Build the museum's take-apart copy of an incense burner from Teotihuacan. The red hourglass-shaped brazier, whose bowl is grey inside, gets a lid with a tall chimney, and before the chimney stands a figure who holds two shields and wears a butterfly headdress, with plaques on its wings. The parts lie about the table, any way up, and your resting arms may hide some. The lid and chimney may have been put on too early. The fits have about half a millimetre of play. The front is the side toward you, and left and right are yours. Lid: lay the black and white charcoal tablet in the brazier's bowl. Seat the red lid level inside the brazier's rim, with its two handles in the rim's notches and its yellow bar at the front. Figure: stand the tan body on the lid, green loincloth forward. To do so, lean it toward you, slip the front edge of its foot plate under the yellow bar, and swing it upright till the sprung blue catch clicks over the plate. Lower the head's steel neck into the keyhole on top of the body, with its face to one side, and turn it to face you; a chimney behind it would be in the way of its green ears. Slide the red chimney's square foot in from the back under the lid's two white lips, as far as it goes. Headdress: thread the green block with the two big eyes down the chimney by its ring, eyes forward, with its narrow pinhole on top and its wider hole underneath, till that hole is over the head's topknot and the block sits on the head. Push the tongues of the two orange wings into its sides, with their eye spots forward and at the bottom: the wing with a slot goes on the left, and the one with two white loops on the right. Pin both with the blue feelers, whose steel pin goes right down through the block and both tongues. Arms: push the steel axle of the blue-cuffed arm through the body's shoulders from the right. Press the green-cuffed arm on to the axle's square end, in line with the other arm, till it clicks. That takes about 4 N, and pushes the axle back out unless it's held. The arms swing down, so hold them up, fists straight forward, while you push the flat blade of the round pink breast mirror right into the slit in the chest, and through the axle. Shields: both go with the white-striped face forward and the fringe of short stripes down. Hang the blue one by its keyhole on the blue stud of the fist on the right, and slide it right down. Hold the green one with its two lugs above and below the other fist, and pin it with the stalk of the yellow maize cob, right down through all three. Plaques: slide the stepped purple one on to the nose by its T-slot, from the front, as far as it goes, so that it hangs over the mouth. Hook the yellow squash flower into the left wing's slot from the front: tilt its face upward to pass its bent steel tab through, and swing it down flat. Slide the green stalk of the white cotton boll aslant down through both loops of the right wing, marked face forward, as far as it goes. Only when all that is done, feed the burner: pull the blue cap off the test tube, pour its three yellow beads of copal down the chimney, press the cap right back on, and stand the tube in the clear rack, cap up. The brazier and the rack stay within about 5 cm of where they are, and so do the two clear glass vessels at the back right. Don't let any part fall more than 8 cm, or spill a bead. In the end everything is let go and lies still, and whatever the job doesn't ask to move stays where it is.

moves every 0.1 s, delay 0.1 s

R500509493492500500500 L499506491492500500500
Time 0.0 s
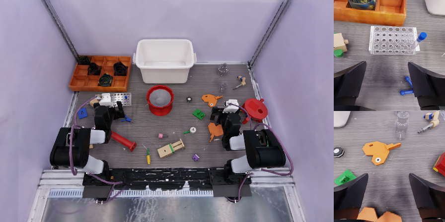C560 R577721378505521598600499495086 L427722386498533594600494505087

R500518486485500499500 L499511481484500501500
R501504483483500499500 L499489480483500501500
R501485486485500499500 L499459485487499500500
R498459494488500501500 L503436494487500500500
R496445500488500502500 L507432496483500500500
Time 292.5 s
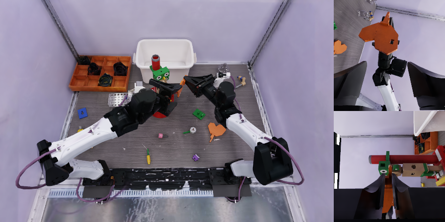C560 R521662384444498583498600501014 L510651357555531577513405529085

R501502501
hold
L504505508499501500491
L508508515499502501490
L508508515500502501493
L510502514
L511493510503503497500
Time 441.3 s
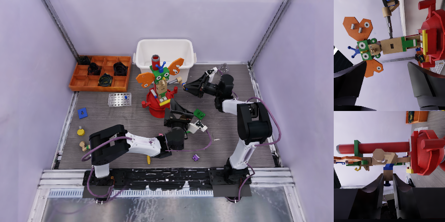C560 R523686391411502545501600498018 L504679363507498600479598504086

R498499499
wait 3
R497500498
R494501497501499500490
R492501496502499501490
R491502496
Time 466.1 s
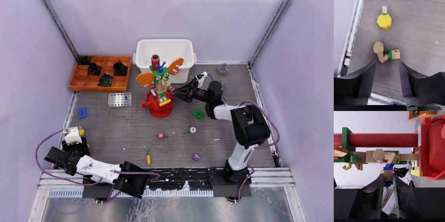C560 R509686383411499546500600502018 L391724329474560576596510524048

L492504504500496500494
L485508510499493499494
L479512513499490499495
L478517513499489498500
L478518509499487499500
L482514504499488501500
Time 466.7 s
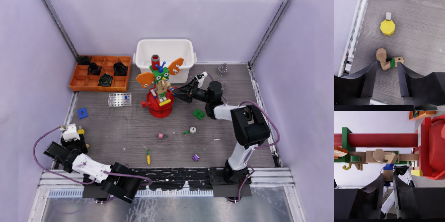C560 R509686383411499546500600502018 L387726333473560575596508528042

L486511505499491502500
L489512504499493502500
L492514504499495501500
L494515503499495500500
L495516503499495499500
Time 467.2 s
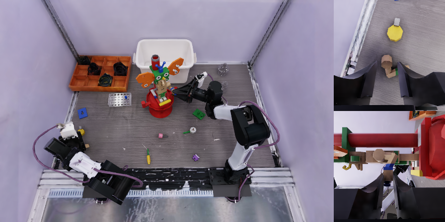C560 R509686383411499546500600502018 L383728336469560574594509532042

L495515504499496500500
L496513503499496501500
L497510500499496501500
L498509498499496501500
L499509497499496500500
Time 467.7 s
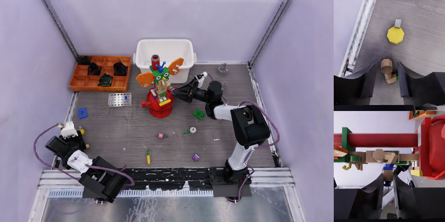C560 R509686383411499546500600502018 L382730338469560574594509532042

L500510496498496500500
L501511495498496499500
L502510496498497499500
L500505497
L499502499
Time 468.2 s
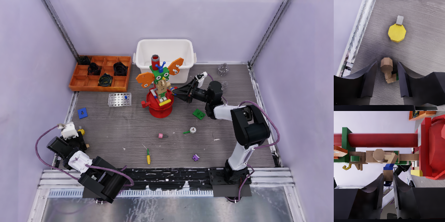C560 R509686383411499546500600502018 L382732337467561572593509535042

L500501500
hold
hold
hold
L501500500500500500467
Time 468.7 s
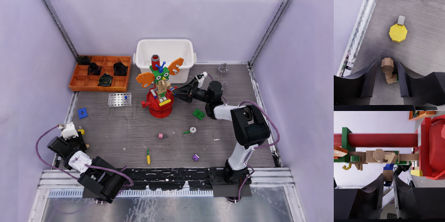C560 R509686383411499546500600502018 L382732337466561572593509536042

L501500500500500500467
L501500500500500500477
L501500500500500500486
L501500500500500500486
L501500500500500500486
hold
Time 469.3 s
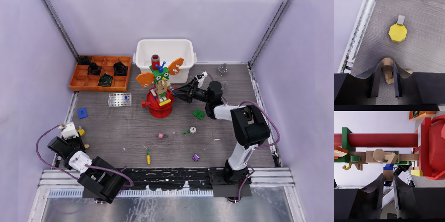C560 R509686383411499546500600502018 L382732337466561572593510536024

hold
L500493499
L500485499
L500474500
L498463501
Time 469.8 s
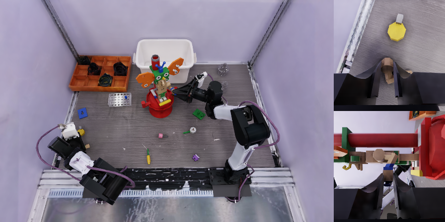C560 R509686383411499546500600502018 L384732336467562571593509536024

L496460503
L497465502
L500479500
L501488499
L499490500
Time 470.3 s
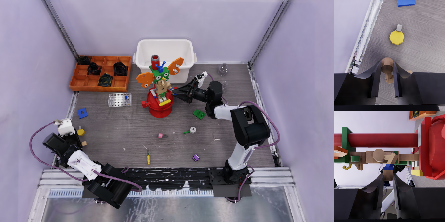C560 R509686383411499546500600502018 L383723337466561572593509536024

L497488502
L495487503
L494486503
L494487503
L496492502
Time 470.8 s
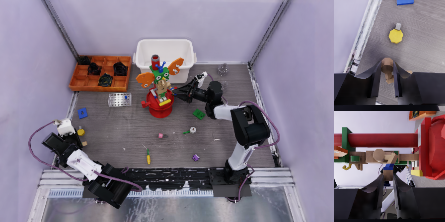C560 R509686383411499546500600502018 L383721337467561572593509536024

L499497501
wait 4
L497488515507503502490
L494476530514506505490
L501463553521512505490
L508453569527518505490
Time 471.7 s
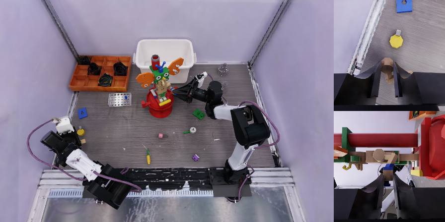C560 R509686383411499546500600502018 L382717342468556577594509533024

L522448577529523503490
L530447577530525501490
L541447572530527500490
L549444568530528499490
L557444560529529497490
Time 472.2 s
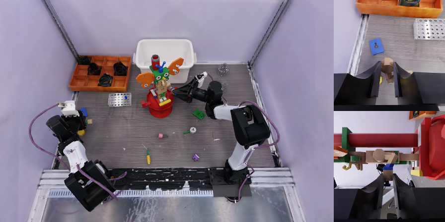C560 R509686383411499546500600502018 L396704368497532595600501503024

L564445554528530496490
L570447543527531495490
L575449535526531494490
L579451523525532493490
L581452515524532492490
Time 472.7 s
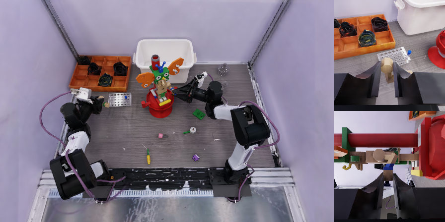C560 R509686383411499546500600502018 L424691385537506593593496463024

L582455504522533492490
L583458496521533492490
L582462485520534492490
L581466477518534492490
L573477474514530493490
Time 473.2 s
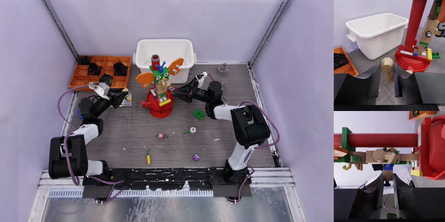C560 R509686383411499546500600502018 L456680384572484567568497427024

L567485475510526493490
L551492485506517495490
L540497496503510497490
L526496503503504498490
L517496506502501498490
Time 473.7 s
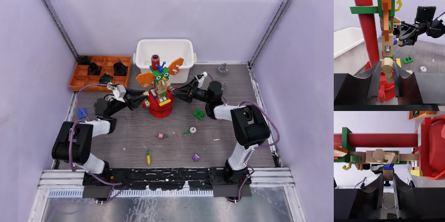C560 R509686383411499546500600502018 L479678377587477543545500410024

L507498506
L502499506501497498490
L499499505501497499490
L499500505501497499490
L499500505501497499490
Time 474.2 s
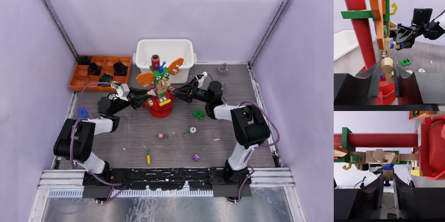C560 R509686383411499546500600502018 L481677377587476542544500410024

L499501505500497499490
L499501504
L499500503
hold
hold
hold
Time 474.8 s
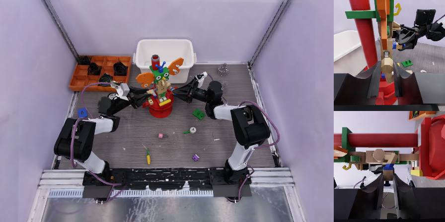C560 R509686383411499546500600502018 L480677379586475545546500411024

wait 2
L502500500
L504500501
L505500502
L505499504
L504499505
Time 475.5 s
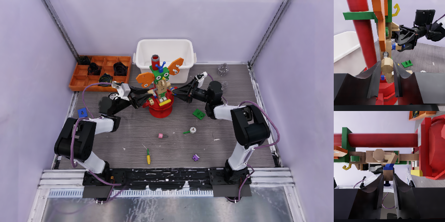C560 R509686383411499546500600502018 L482677379586475544545501411024

L503500505
L502501504
L501503503
L500503502
L500503502
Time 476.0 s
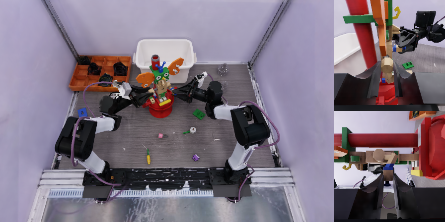C560 R509686383411499546500600502018 L482676380586474544546502411024

L500503501
L500503501
L500502501
hold
hold
hold
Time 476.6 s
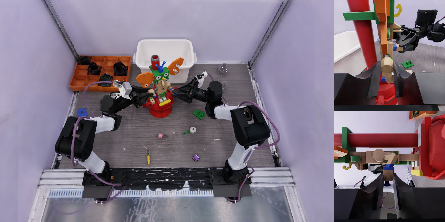C560 R509686383411499546500600502018 L483677380586476544546500411024

hold
L498499501
L496498502
L496499502
L496499501
L498500499
L498500499
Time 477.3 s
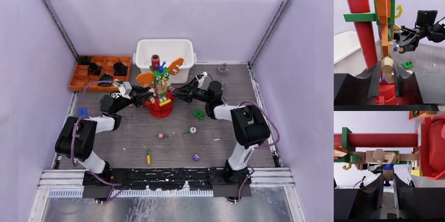C560 R509686383411499546500600502018 L483676380586475544546500411024

L498501499
L498501499
L498500499
hold
hold
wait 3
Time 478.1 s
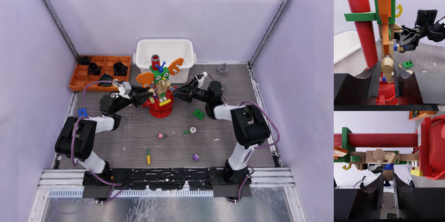C560 R509686383411499546500600502018 L482677380586476544545501411024

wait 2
L502500499
L505500498
L505500498
L503500499
L502500500
L502500500
L503500501
L504500501
L505500502
L505500502
L504500503
L504500503
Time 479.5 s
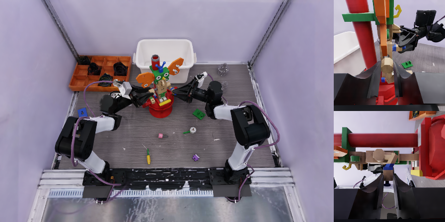C560 R509686383411499546500600502018 L483676380587475544545500411024

L503500503
L503500502
L503500502
L503500502
L503500501
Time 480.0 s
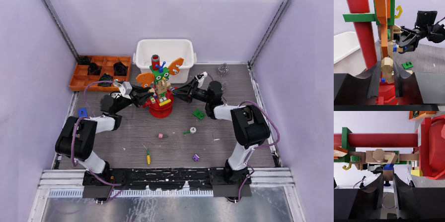C560 R509686383411499546500600502018 L483676380586475545546500411024

L502500501
hold
hold
hold
hold
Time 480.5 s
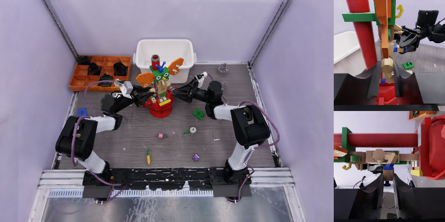C560 R509686383411499546500600502018 L484677381586476545546500411024

R499500500 L502499500502500500490
R498500499 L505499501503499499490
R498500499 L506499502503499499490
L506499503
R498500499 L505499502
R498500499 L505499502
R498500499 L506499502
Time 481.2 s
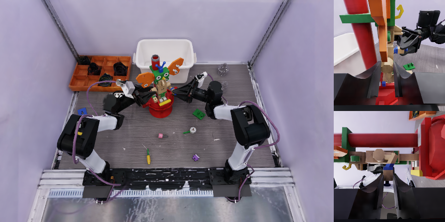C560 R509686383411499546500600502018 L486677382586474545547501412024

R498500499 L507499503
R498500499 L505499502
R498500499 L503499501
R498500499 L502499500
R498500499 L502499500
R498500499 L502499500
R498500499 L502499500
R498500499 L502499500
R498500499 L502499500
R498500499 L502499500
hold
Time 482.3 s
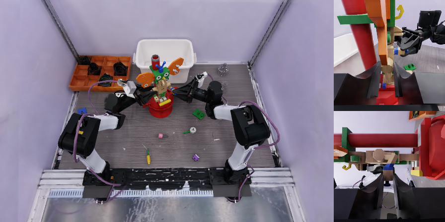C560 R509686383411499546500600502018 L487677382585474545547502412024

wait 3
R500500500 L500499501
R502500501 L498500501500499500490
R502500501 L498500501500499500514
R502500501 L498500501500499500509
R502500501 L498500501500499500508
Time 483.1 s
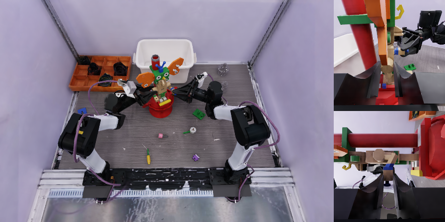C560 R508686383411499546500600502018 L488676382586474545547502412034

R502500501 L495501502
R502500501 L494502503
R502500501 L495502502
R502500501 L496502501
R502500501 L497502500
R502500501 L497502500
R502500501 L493502495500501500500
R502500501 L490502489501503500500
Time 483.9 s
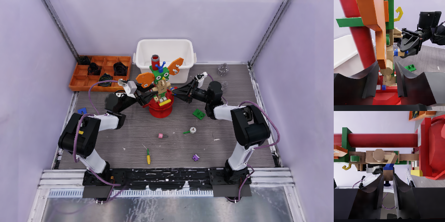C560 R509686383411499546500600502018 L487676383585473545547503412033

L482512485499503502500
L478520480497503504500
L476539476491501512525
L478552474486500519525
L486561459484503525518
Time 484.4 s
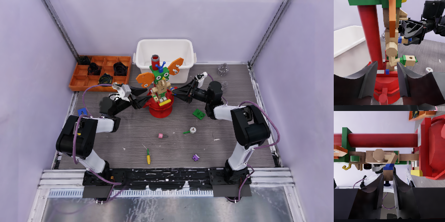C560 R509686383411499546500600502018 L478684380585481549550501414048

L491565447484506529500
L493571440483509532500
L495576437483512535500
L500578440481517538500
L504580440479522541500
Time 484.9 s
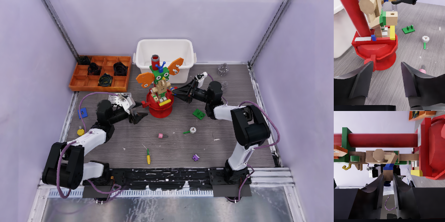C560 R509686383411499546500600502018 L473703364586520546546508411058

L505569440480528543500
L504551442483534542500
L515529460491531532500
L524513475497526523500
L522514479497519514500
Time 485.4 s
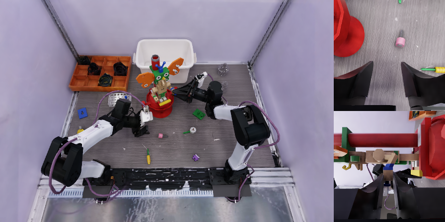C560 R509686383411499546500600502018 L479720349577563512510507401058

L518519479495513508500
L509518481494508505500
L505513486495505502500
L503505489496503500500
L503503491497503500500
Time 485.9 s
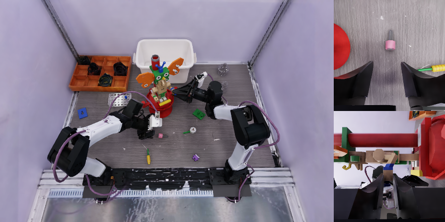C560 R509686383411499546500600502018 L483724346572569504500506400058

L503503490497503500500
L503503490497503499500
L503503491497502499500
L502503492497502499500
L501502493497502499500
L501502494497501499500
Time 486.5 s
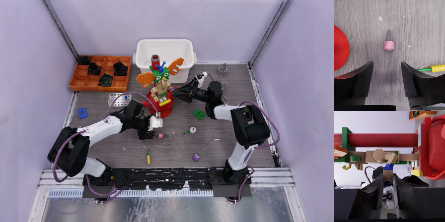C560 R509686383411499546500600502018 L483724345572569503499506400058

L500502495
L500501496
L500500498
hold
hold
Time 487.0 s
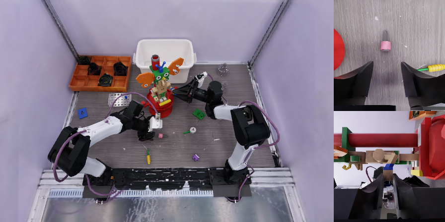C560 R509686383411499546500600502018 L483725344573569501498504400058

hold
hold
L506506503498500500491
L511512504497499500491
L516516505496499500493
L518512507
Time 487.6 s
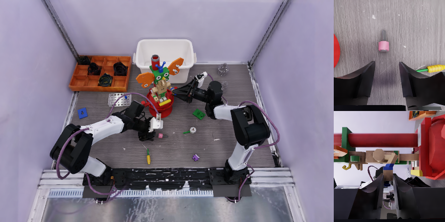C560 R509686383411499546500600502018 L484728343571570498497500400049

L518506510
L515500512503498497500
L513500512503498498500
L512500511503498498500
L513501510503498498500
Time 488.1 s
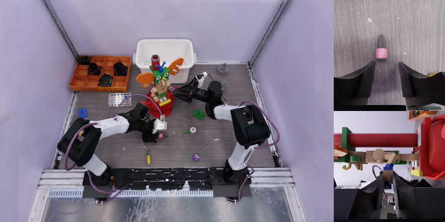C560 R509686383411499546500600502018 L488733342571570495497496400049

L512499510504498498500
L511500511504498499500
L511501511504498499500
L508501510504498500500
L507499511504498500500
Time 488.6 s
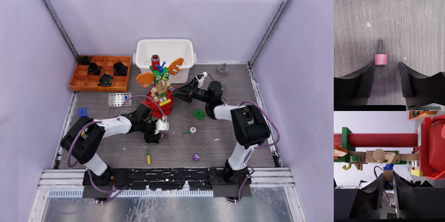C560 R509686383411499546500600502018 L491734342572569494496495400049

L505497512504497500500
L504497512504497500500
L504497512504497500500
L504497512504498500500
L504497511504498500500
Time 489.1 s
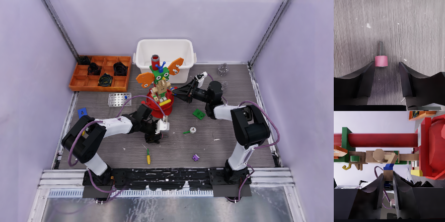C560 R509686383411499546500600502018 L491735342572569495497496400049

L503496509504499500500
L503495507503499499500
L502496504
L501497502
L501498501
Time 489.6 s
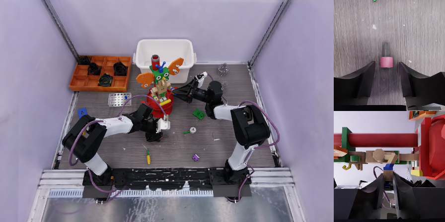C560 R509686383411499546500600502018 L492734344572569498498499400049

hold
hold
hold
hold
L500500499500500500460
L500499499500500500460
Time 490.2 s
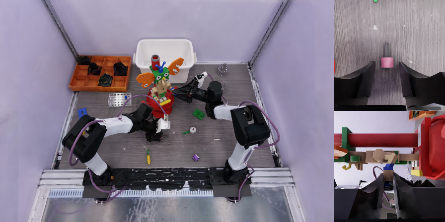C560 R509686383411499545500600502018 L492734345572569498498499400037

L500499499500500500473
L500500499500500500487
L500500499500500500487
L500500499500500500487
L500500499
hold
L499492500
L499485500
L499474500
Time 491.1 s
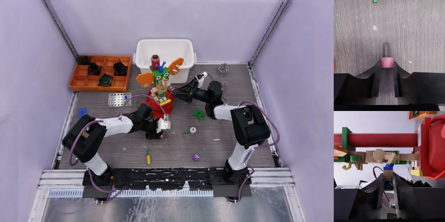C560 R509686383411499545500600502018 L492733344572569498498498400024

L499465500
L498466499
L497473496
L495487494497500502490
L494496493496500503490
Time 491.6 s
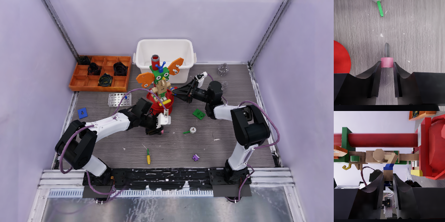C560 R509686383411499545500600502018 L493721346574567500498502400024

L495500494497500502490
L496499496
L498498497
L498497498
L498497498
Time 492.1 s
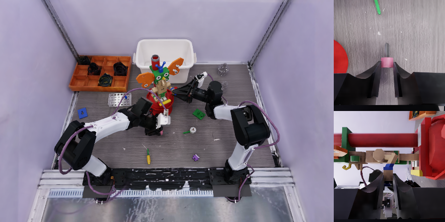C560 R509686383411499545500600502018 L492722345573569499498500400024

L499498499
L500498500
hold
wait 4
L498498504495485505490
L496496507491470510490
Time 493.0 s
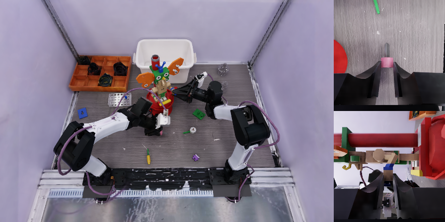C560 R509686383411499545500600502018 L492721344572569499500498400024

L504482508489455510490
L512468508490445508490
L519454505492441499490
L522445505494438492490
L518443505494438485490
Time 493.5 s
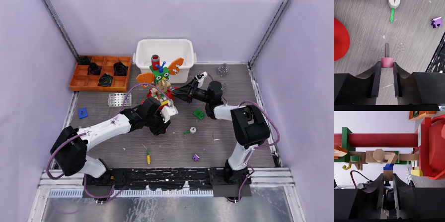C560 R509686383411499545500600502018 L499710344563574523544490411024

L516443506495438481490
L509452514496438479490
L503461521496438479490
L495475534498437480490
L490484543500436481490
